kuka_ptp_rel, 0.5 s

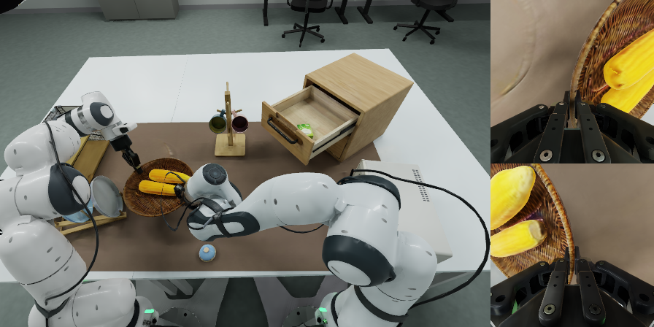R joints 41 12 16 -123 10 166 83, 359 197 131, 21 48 -85, -50 -69 -52, 9. L joints 9 21 -2 -95 -13 86 51, 522 415 132, -42 -33 -84, -51 -68 53, 9. Camera -103 -59 961, 62 1 -79, -1 -100 -2

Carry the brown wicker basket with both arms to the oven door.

R: PTP_REL {A1 0.18, A2 0.03, A3 -0.18, A4 0.11, A5 0.07, A6 -0.07, A7 -0.04}
R: GRIP(0.0)
L: PTP_REL {A1 0.48, A2 0.00, A3 -0.56, A4 0.01, A5 0.14, A6 0.02, A7 -0.15}
L: GRIP(0.3)
